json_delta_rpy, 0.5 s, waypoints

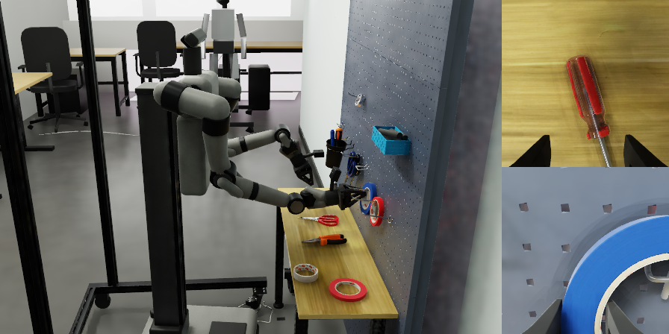R 619 7 197, 98 17 14, 18 -98 0, 23. L 450 308 117, 51 4 -86, 8 -100 0, 39. Base. Camera 360 -1696 907, -7 94 -34, 100 8 0

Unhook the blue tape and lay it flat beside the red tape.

{"right": {"position": {"x": -0.2, "y": 2.0, "z": 12.0}, "rotation": {"roll": 0.3, "pitch": -0.8, "yaw": -0.1}, "grip": 0.00}, "left": {"position": {"x": -0.3, "y": 0.2, "z": -0.4}, "rotation": {"roll": 0.2, "pitch": -0.7, "yaw": -0.1}}, "base": {"forward": -0.2, "left": 0.1, "turn_left": 0.0}}
